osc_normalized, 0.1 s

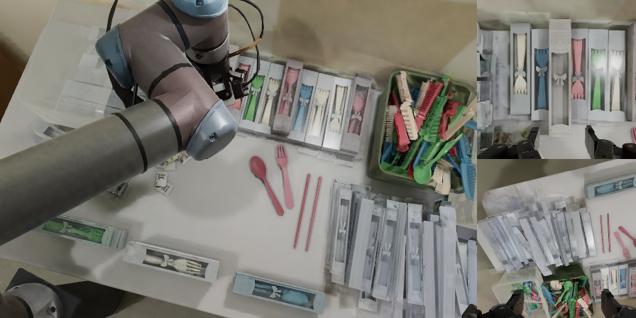R 371 -373 401, 44 1 -90, 4 100 3, 87. L 601 138 155, 0 0 -100, 22 -97 0, 55. Camera 310 -59 856, 24 11 -96, 42 -91 0

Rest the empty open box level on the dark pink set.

[0.000, 0.000, 0.000, 0.000, 0.000, 0.000, -0.99, -0.005, -0.001, -0.002, 0.000, 0.000, 0.000, -0.25]
